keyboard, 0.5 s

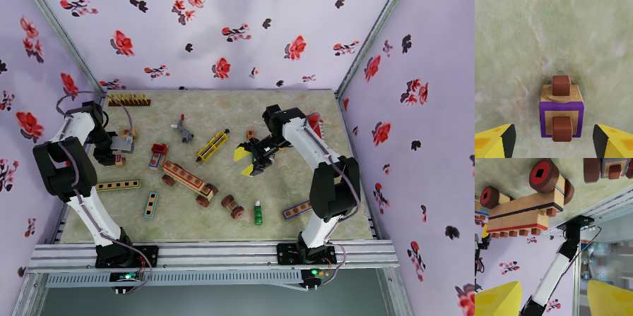R 28 725 373, -76 57 -31, 43 8 -90, 48. L -466 865 484, -1 100 -1, 11 0 -99, 57. Camera 912, 2 88 48, 100 -2 0

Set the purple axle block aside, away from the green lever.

L> f13
